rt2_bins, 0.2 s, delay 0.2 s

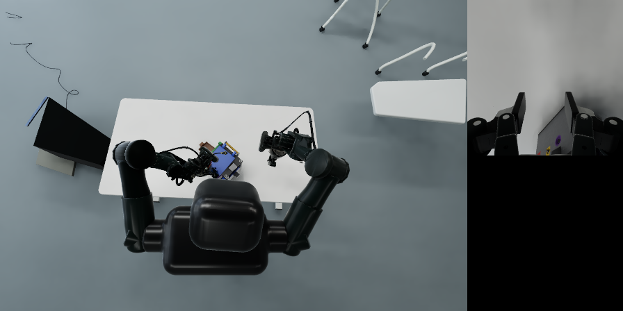R 378 -232 171, 9 10 -99, -98 19 -7, 45. L 314 57 161, 28 -23 -93, -65 -76 0, 24. Camera 10 -45 1283, 31 0 -95, 2 -100 1

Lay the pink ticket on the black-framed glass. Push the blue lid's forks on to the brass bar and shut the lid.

0 128 128 128 128 128 128 121 128 128 128 128 127 128 147
